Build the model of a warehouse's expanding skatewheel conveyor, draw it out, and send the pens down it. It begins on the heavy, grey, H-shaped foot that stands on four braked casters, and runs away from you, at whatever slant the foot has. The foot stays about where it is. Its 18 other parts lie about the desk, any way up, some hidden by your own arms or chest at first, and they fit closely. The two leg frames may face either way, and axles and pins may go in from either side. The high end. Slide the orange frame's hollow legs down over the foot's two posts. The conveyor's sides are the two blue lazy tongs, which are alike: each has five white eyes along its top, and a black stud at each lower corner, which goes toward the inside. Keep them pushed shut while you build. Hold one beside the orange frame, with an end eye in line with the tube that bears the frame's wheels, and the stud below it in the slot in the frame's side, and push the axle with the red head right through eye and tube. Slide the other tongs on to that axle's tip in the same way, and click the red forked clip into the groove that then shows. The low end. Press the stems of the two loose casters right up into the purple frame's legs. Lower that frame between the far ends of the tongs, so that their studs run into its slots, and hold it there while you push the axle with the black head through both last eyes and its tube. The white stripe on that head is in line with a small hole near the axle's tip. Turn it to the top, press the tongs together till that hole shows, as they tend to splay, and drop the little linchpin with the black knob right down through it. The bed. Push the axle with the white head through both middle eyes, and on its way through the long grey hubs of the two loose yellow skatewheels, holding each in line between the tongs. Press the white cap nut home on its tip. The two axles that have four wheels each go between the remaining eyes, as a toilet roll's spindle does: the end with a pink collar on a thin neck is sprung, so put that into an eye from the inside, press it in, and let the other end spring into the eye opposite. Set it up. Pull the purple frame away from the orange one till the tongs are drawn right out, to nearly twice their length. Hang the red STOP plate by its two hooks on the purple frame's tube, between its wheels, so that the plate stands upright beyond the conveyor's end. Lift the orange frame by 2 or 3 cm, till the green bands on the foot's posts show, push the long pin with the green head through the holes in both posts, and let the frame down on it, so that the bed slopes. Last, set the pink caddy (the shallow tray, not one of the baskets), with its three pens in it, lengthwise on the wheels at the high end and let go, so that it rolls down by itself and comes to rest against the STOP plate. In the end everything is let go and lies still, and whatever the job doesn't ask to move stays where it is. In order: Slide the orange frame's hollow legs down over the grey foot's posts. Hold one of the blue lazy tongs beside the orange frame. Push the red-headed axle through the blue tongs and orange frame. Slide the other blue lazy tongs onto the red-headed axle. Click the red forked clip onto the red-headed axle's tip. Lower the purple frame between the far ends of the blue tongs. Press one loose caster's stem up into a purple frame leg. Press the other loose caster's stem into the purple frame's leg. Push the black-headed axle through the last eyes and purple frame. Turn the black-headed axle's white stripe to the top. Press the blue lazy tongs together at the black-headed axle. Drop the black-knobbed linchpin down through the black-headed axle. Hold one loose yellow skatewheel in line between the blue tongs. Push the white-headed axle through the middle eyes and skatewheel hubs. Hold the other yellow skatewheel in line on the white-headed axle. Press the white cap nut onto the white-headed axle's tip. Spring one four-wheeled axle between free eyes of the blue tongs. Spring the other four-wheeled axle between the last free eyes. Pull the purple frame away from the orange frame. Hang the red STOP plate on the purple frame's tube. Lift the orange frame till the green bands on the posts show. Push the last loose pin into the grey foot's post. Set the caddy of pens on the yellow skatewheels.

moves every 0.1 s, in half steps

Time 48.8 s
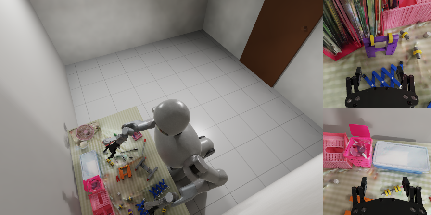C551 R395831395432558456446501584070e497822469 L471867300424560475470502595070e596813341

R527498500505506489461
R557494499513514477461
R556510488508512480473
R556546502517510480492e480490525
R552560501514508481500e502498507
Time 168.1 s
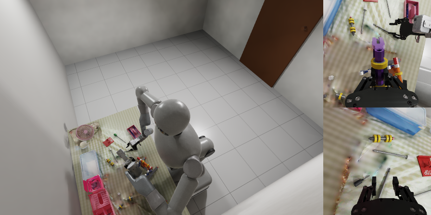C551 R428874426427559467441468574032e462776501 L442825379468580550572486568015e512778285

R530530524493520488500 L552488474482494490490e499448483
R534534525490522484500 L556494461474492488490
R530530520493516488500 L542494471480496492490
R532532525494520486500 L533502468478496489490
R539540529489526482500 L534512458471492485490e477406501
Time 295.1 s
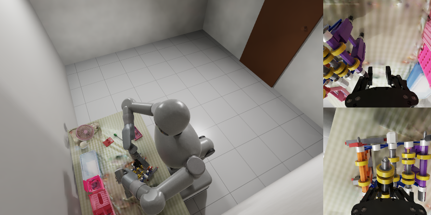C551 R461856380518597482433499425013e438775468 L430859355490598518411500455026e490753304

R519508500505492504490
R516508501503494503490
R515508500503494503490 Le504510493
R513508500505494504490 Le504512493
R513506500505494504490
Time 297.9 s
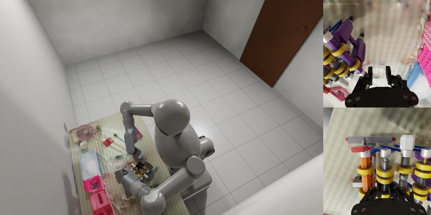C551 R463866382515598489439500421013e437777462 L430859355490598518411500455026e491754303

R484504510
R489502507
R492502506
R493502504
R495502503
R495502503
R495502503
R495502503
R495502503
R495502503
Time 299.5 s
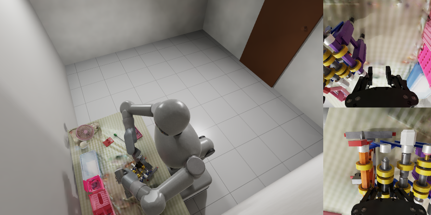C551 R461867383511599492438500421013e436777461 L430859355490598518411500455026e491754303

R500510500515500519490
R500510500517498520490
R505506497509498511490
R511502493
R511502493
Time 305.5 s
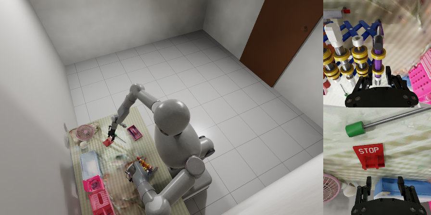C551 R379882457465588467565498424052e452762495 L447861360483598513439500421026e496756295

R482524519501490502500
R485520514499492502500
R490518512499494502500
R493516508502494501500
R496514507
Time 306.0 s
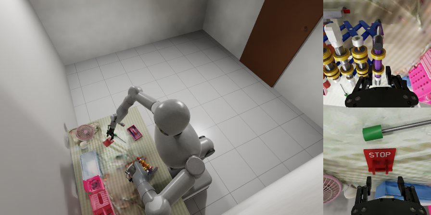C551 R375885461465587466570500428052e449766491 L447861360483598513439500421026e496756295

R494510505499496502500
R494510505
R496512507500496500500
R498510501
R500506500
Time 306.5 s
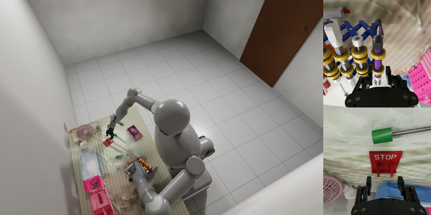C551 R373887463465587465571501430052e448768489 L447861360483598513439500421026e496756295

R503504497
R503502497
R503502497
R501502496
R501502496
R504502495
R504502495
R504502495
R503502497
R501502496
R501502496
R503502497
R503502497
R503502497
R499514489 L499518502
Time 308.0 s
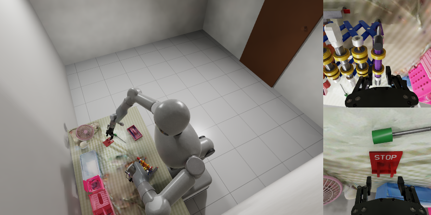C551 R373888463465587465571501430052e448769489 L447861360483598513439500421026e496756295

R495524484 L499532502502500499500
R495526482 L502538501
R496516486 L499524498
R497516489 L499518502
R495516488498500501500 L498516501
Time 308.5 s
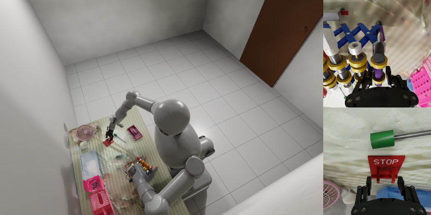C551 R372892461464587465572501430052e446773485 L446867360483598514438501421026e495760297

R498516487 L499516502
R497516489 L498514501
R499510489 L500510500
R499508489 L501506498500498500473
R497510491 L501502498500498500473
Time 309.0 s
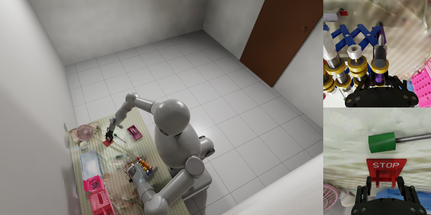C551 R371895459464586465572501430052e445775482 L446869361483598514439501421015e495761297

R497512489 L500502500501500498485
R500510492500500500460 L500502500500500500485
R502504494500500500460 L501500498500500500485
R502502494498502499460
R502502494498502499463
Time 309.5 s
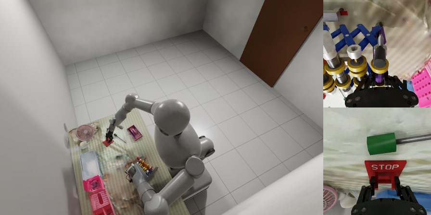C551 R370896459464586465571501430038e445777481 L446869361483598514439501421015e495761297

R502502494500500500463
R501502496500500500463
R502502494
R502502494
R501502496
R501502496
R502502494
R502502494
R501502496
R501502496
R502502494
R502502494
R501502496
R501502496
R502502494
R502502494 L484502478
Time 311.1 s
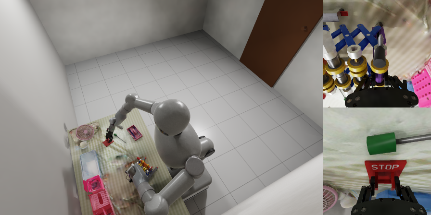C551 R370896459464586465571501430038e445777481 L446869360484598515438502421015e495761297

R502502494 L467502458
R502502494 L454500440
R502502494 L451500435
R501502496 L451498435
R503502497 L451498435
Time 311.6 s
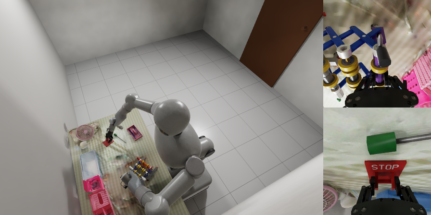C551 R370896459464586465571501430038e445777481 L437870348485598516438503422015e495760296

R503502497 L454498440
R503502497 L459498450
R503502497 L468498461
R503502497 L472498468
R503502497 L475498472
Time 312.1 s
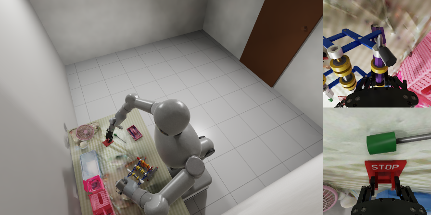C551 R370896459463586465571501430038e445777481 L430870339485598516439503421015e495759297

R503502497 L478498477
R503502497 L481498480
R503502497 L482498482
R503502497 L486498485
R503502497 L486498485
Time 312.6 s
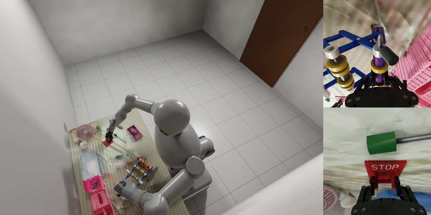C551 R370896459463586465571501430038e445777481 L427870336485598515439503421015e494759298

R503502497 L486498485
R503500497 L484498483e502508499
R503500497 L489498488e503508497
R503502497 L494500494
L493498496
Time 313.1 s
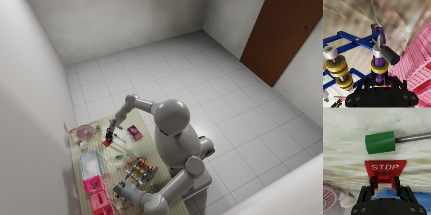C551 R370896458463586465571501430038e445777481 L426870334485598515438502421015e494759298

L493498496
L493498496
L493498496
L493498496
L495500496
L497500497
L497500497
L497498497
L497498497
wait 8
R502474499 L499500498499500502514
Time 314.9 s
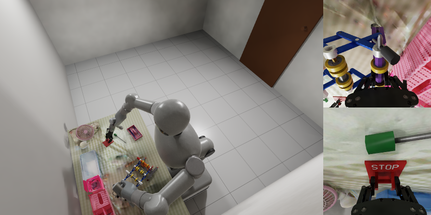C551 R371896458464586464571501430038e445776482 L425869334484598515439502421015e494759298

R503448497499502498490 L499500498500500500512
R499432483492512493490 L501500498500498500510
R502434467486520490490 L503500503
R509438450483524487490 L508484502
R510440447481526486490 L510468501
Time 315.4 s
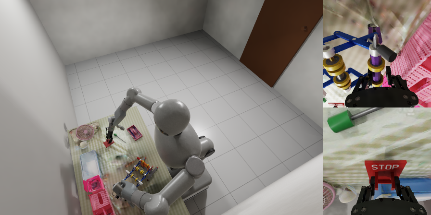C551 R376883450470587461560486421038e447766489 L425868332483598514439500421027e495758297

R511442443480528483490 L510456501
R513446445480528483490 L510456501
R511452451483524487490 L504444499502502499494
R508460459485520487490 L499434498504502499494
R506466466488518490490 L495436496
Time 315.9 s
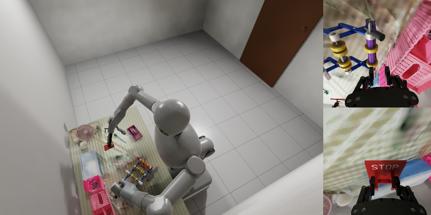C551 R381874436474585455538466414038e450762493 L425854329482597514439500421022e498750293

R506466468488518490490 L497436497504502501500
R509466463487520488490 L497432497503502503500
R506468466488518490490 L497436497
R507470464488518490490 L499436498504502501500
R509470465487520488490 L497432497
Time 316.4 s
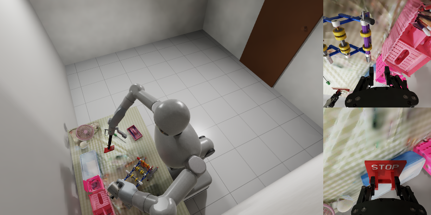C551 R385867427476583450518453414038e451761495 L423837326480597515438499421021e502741291

R508470467486516490490 L495436494502502501500
R510468461487520488490 L498466501
R513466452484526485490 L505492506
R515462444482526484490e510508509 L508502509
R516466448482528482490e510508509 L509504511e498486508
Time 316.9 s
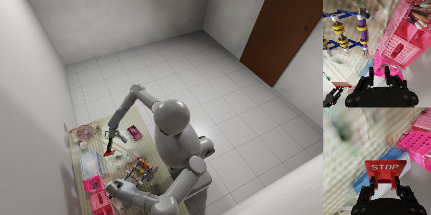C551 R390860414477579443493440420038e452761496 L421831325478596515438498421021e503737291

R520472450481528480490 L509504511e498486508
R522476450482526482490 L508502509
R518474449482526482490 L507504511
R523476446483526480490 L509504511
R521476446482526482490 L506504508
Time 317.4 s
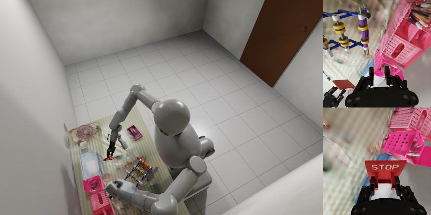C551 R396854400476573436462432437038e452763496 L421831325479597515438498422021e503735292

R523478444482526482490 L506504508
R521478446482526482490 L506504506
R521478444482526482490 L506504506
R521480446483526480490 L506504506
R523482444483524480490 L506502508
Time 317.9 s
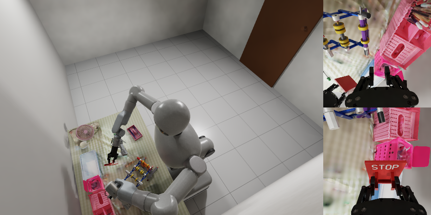C551 R402849385473567431437433461038e450765493 L422831325479597515438498422021e503735292

R521484444482526482490 L506502508
R523484444481526482490e496528486 L505502506
R525486445481524480490e496532484 L505502506
R525490447483526480490 L505502506
R523492444483526480490
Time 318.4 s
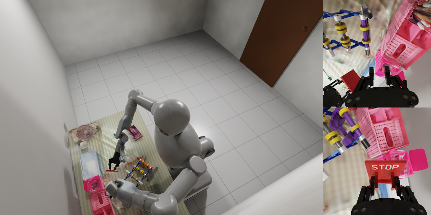C551 R407846371466560428419442489038e448772488 L422831326479597515438499422021e503735292

R526492443483524480490
R523492444482526482490
R523492444481526482490
R526496443481524480490
R525498445483524480490
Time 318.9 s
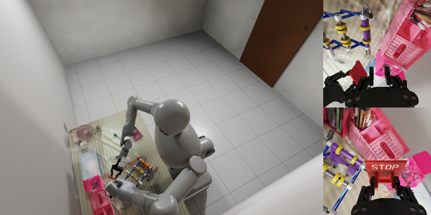C551 R413844356459555427411459519038e447782479 L422831326479597516438499422021e503735292

R525500445483526480490
R523502444483526480490
R523506444483526480490e519566451
R523506444481526480490e526570449
R524510449483524480490
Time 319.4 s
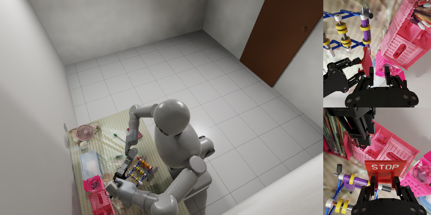C551 R420845342451551429413480545038e450797468 L422831326479597516438499422021e503735292

R519508458486520483490
R512506466490516486490
R503504482494508494490
R502502486495508494490
R500504485495510494490
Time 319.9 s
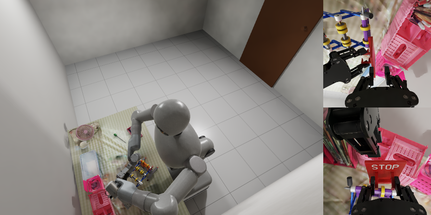C551 R423846335448550431418492556038e453804460 L422831326479597516438499422021e503735292

R505502483494508494490
R502504488495506494490
R499502489497506497490
R499502489497508497490
R500502487497506495490
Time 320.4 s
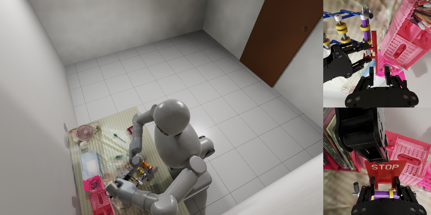C551 R425847331446550432421498561038e455807456 L422831326479597516438499422021e503735292

R499502491497504497490
R494500498
R495502503
R493500502
R493498502
R496498501
R496498501
R496498501
R496498501
R496498501
R496498501
R496498501
hold
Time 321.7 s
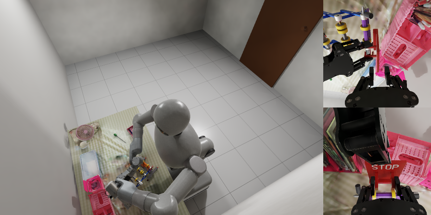C551 R425847330446550432422500562038e456808455 L422831326479597516438499422021e503735292

hold
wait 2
L498518501
L497530503501500502500
L498530501
L498524499
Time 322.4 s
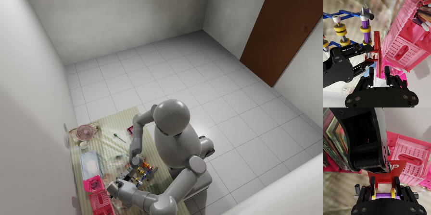C551 R424847330446549432422499562038e456808455 L422836327479596516437499422021e502738292

L496520499
L497518497
L497516497501498502500
L497510497
L497510497
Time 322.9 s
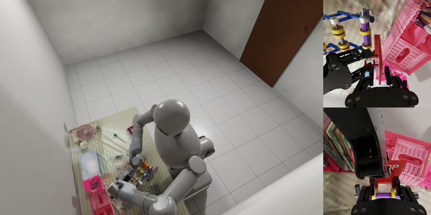C551 R424847330446549432422499562038e456808455 L422840327478596517438500422021e501740292

L496510501
L494512500
L494506498500500500478
L497502497500500500478
L497500495499500502489
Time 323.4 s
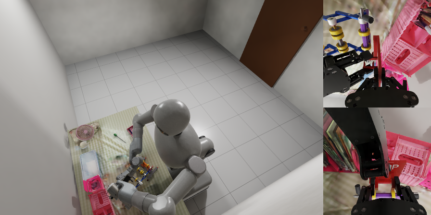C551 R424847330446549432422499562038e456808455 L421842327478596517438499422005e501742292

hold
hold
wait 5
R500502500500500500514
R500500500500500500511
R500500500500500500509
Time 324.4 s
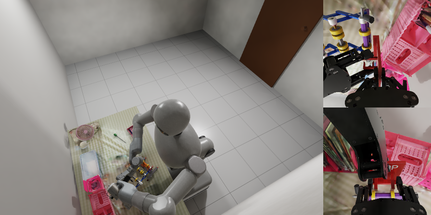C551 R424847331446550432422499562047e456808455 L421842327478596517438500422005e501742292

hold
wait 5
R516488515
R528476532
R537478545
R538480547
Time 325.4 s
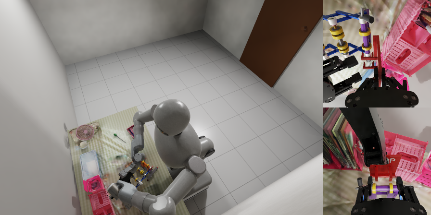C551 R429842337445549432422499562047e457807461 L421842327478596517438500422005e501742292

R542484553 L498518499
R544488553 L498534499
R532498539 L503532503
R528500532e518502529 L503528503499500498495
R527496533e520502529 L499526502
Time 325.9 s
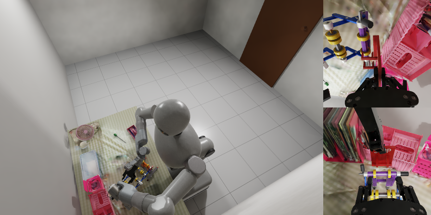C551 R438839347446549432422499562047e460806470 L421848327478596517438499421005e500745292

R528496532 L501526502
R521498527 L501522502
R514500517 L501516502
R508504509 L503516503
R503502503 L503516505
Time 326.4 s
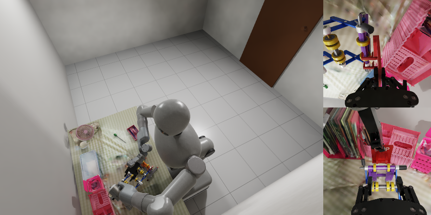C551 R441838351446549432422499562047e462805475 L421852327478596516438499421005e499748293

R504504501 L505516506
R502504501 L503514505e501518498
R502504501 L506512508e501516496
L507510511
L509508511
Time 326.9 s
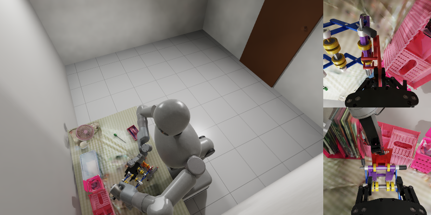C551 R441838351446549432422499562047e462805475 L422855328478596516438499421005e499750293

L506504508
L503502505
L501500504
L501500504
L501500504
L501500502
L501500502
hold
L501504502
L503508505501498498495
L503512505
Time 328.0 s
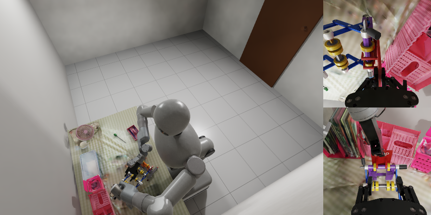C551 R441838351446549432422499562047e462806475 L423856329479596516439500421005e499751293

L499512502
L499514502
L499516502
L500512500
L500512500
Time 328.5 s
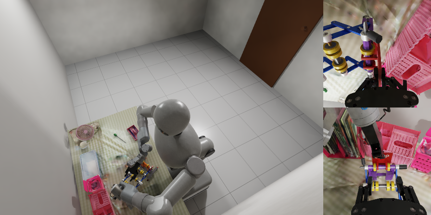C551 R441838351446549432422499562047e462806475 L422859329479596516439500421005e498753293

L500514500
L502512501
L502506499
hold
hold
hold
